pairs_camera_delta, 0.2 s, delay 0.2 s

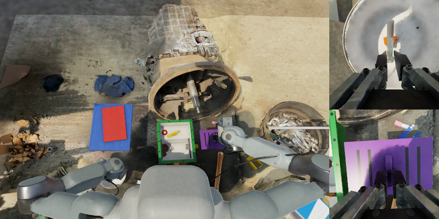R 282 153 1406, -4 13 99, 100 -4 5, 8. L -296 380 1478, -20 36 91, 50 -76 41, 13. Camera 1583, -1 -38 -93

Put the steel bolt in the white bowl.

R: position x=+0 y=+0 z=+0 grip=-8 | L: position x=-1 y=+5 z=+8 rotation rx=+0.0 ry=-0.1 rz=+0.2 grip=-13
